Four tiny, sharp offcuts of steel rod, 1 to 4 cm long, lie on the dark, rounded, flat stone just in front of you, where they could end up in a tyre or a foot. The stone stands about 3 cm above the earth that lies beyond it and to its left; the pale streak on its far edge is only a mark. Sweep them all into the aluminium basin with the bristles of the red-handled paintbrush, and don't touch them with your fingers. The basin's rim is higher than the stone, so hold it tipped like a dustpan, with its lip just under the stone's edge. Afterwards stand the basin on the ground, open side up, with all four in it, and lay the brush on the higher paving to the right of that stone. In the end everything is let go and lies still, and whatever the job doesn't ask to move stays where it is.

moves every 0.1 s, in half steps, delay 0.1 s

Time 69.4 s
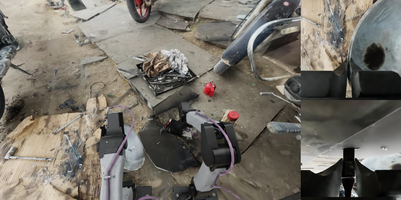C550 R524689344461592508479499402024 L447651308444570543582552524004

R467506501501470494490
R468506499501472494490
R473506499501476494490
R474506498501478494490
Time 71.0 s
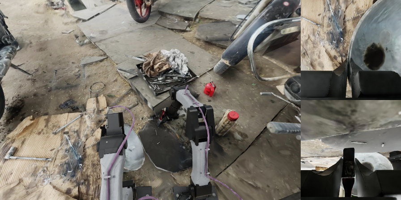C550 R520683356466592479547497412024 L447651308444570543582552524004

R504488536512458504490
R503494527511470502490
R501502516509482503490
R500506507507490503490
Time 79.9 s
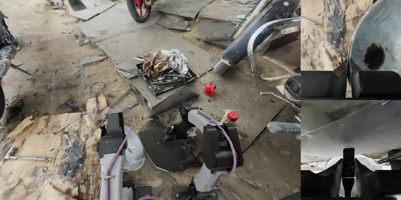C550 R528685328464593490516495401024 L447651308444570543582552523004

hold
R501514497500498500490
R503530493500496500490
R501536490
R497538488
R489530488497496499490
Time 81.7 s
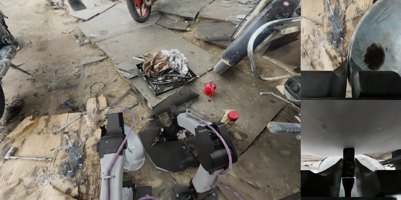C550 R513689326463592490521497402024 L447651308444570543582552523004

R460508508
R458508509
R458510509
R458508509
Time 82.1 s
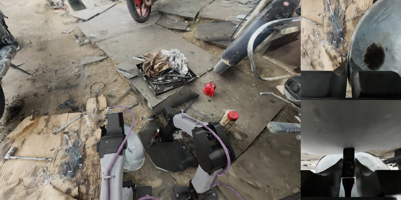C550 R508689325463592489521497402024 L447651308444570543582552523004

R460508508501500497490
R451508506
R443508504503500498490
R439510502
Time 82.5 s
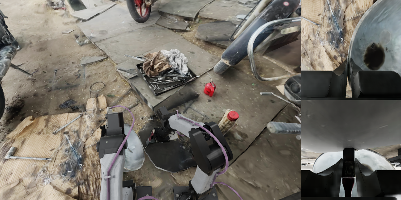C550 R501689324463592491521499402024 L447651308444570543582552523004

R439510502502500496490
R449508503502500496490
R457506504502496496490
R478478510501500497490
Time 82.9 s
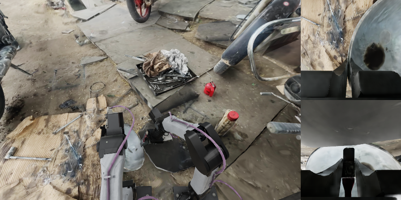C550 R493689322462592491522500403024 L447651308444570543582552523004

R490454514
R522454526499498496490
R545460542503494498490
R562466553507490500490
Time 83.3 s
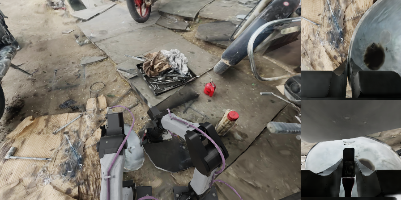C550 R496684324465593487521495402024 L447651308444570543582552523004

R560464551508478502490
R550464543508470502490
R537470541507466503490
R528484532504468502490
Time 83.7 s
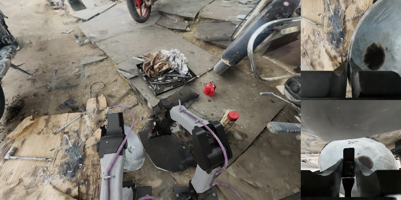C550 R507677330466593487527497404024 L447651308444570543582552523004

R516496521503476501490
R517482525504468502490
R523466531501458502490
R518474534504464502490
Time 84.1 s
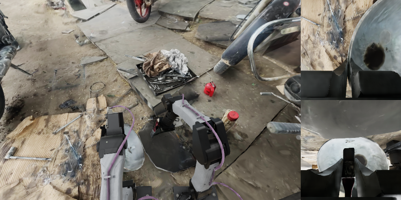C550 R511672333468593481539495408024 L447651308444570543582552523004

R508494526507474503490
R501508509503482501490
R499512506499488498490
R500512507499492498490
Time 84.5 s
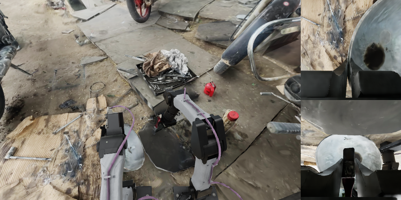C550 R512670335467593482547499412024 L447651308444570543582552523004

R498510508499494498490
R500510507
R501504504
hold
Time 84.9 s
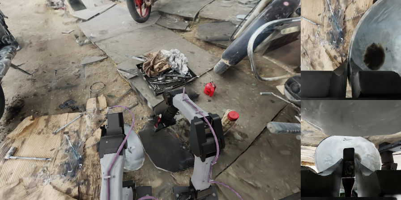C550 R512671336468593480549498413024 L447651308444570543582552523004

hold
hold
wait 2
R507500507507496496490 L478502503501502490497
R516500513514494493490 L455506504502502482497
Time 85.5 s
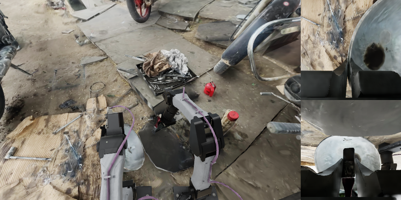C550 R512671336468593481549499413024 L446651308444571543583551524004

R524498522522490490490 L436512512504506471497
R532494527529486486490 L435518524507516464497
R534490526530486487490 L449516536509522463497
R542484530536484486490 L463520556519522461497
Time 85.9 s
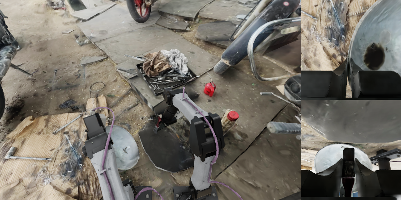C550 R515674339475596487555503416024 L432655305452579538587539530004

R548476533542484484490 L468528572527518458497
R540476521533488488490 L482520563526514466497
R545482513531486484490 L494528564529510464497
R546490515532484483490 L497532572533504463497
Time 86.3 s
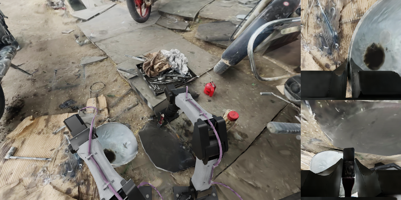C550 R520671345481598503561514422024 L427662312466583545593522530004

R540492509526488485490 L498526562531502467497
R544488512528486484490 L507540558528498460497
R547486517534484482490 L508550562531494456497
R543488510529488486490 L510546555527494458497
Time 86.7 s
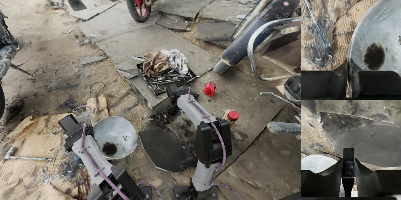C550 R525672349487598517568522430024 L421667321472579555593509535004

R546486508529486483490 L519558550526494452497
R546488515532486483490 L519564554529494450497
R540490509526488485490 L519554550525494455497
R544492509529486483490 L526560543524494453497
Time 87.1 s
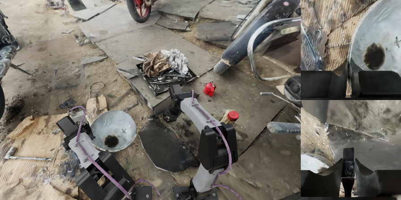C550 R530671353492595532574527439024 L419676328480577561591492540004

R548494514536484481490 L526560543525496455497
R554494517539482479490 L525554531519498461497
R559494516539480476490 L532546512511500466497
R556498516538480475490 L533530502505502475497
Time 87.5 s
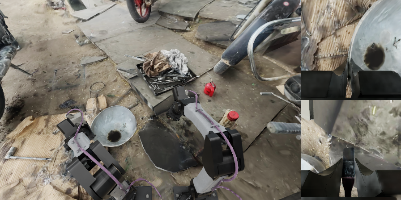C550 R536671359495586551581533452024 L419682334486573567588478542004

R554504512537480473490 L529524500504504481497
R553508511536480474490 L526520499505504482518
R553510511536480474490 L526520499505504482518
R552512509537480476490 L526520499503504483536
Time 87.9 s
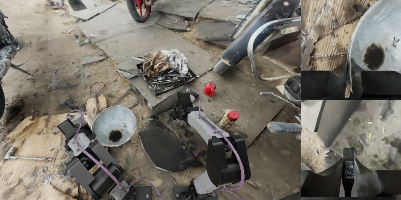C550 R543673365498572569589533468024 L419682334487572568588476542020

R548514507537478476490 L524522496502504484523
R544518504537478476490 L513500491501504487513
R538522503534476475490 L503476483499502491500
R532524501531476477490 L493442478
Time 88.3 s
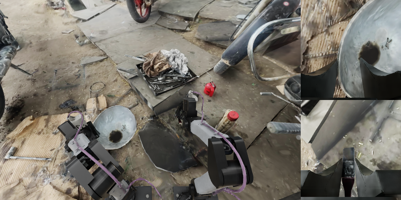C550 R551674371499553585595528484024 L423684331495574567585468542043

R526532499524476479490 L476408485506502506500
R520542494515480483490 L468394492512504514500
R516548492513480484490 L473388492512504518500
R517542496519480485490 L483390482508506516500
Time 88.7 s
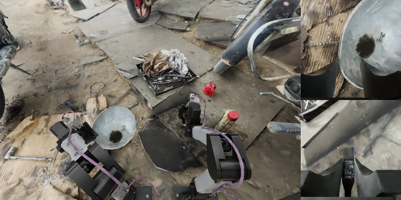C550 R555676375496537593598520496024 L422675328497575566583465544043

R516540494517480486490 L486400483508506516500
R512550489511482488490 L483396482509504518500
R508552490509482489490 L489394476508504516500
R504548488508484490490 L490400478508504516500
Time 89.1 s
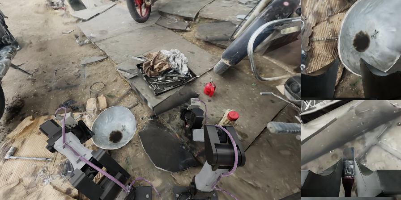C550 R559680378492525597599513505024 L422663323497575566583464544043

R499544484501488494490 L486422490509506518500
R495532482499492498490 L490448499506506516500
R495520482497494499490 L493468500503504512500
R497514481 L493472500503504512500
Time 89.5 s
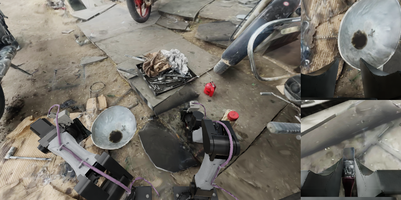C550 R560684378490523597599510508024 L422657322496574568584466542043

R497512481497496502516 L493472500503504512500
R497512481497496502516 L493472500503504512500
R497512481497498502514 L494474502504502509500
R497508485 L496482501503500508500
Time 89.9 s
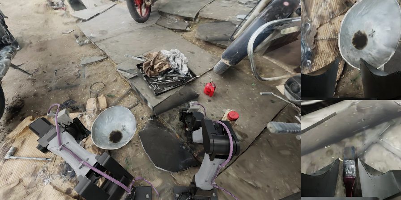C550 R560685377489524596599510509038 L421655322494573569586468541043

R497502492 L497492499
R498502494
R499502496
R500484493
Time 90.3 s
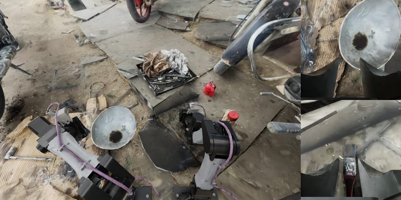C550 R559685376488524596599510510038 L421653322494572569586469540043

R501466490
R499442488
R503424493
R503412501512500499500
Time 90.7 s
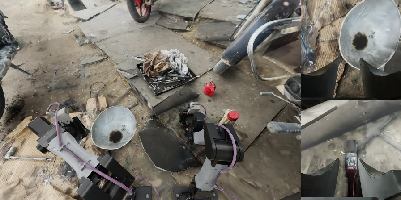C550 R559682373488529595599512509038 L421653322494572569586469540043

R503430505512500499500
R502440506509500499500
R502444506509500499500
R504434509512500499500
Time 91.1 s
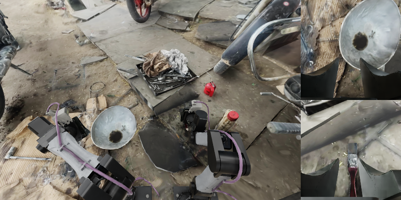C550 R559677371487530595599512510038 L421653322493572569586469540043

R503432512513500498500
R504438514512502499500
R504438517513502498500
R503436519513502498500
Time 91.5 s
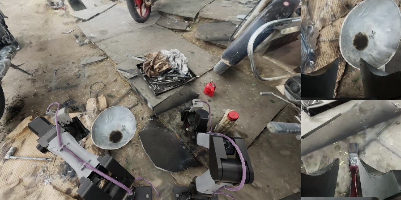C550 R559674370487530595599512510038 L421653322493572569586470540043

R503432519513502498500
R504432521515502497500
R504434524516502499500
R504442524515502497500
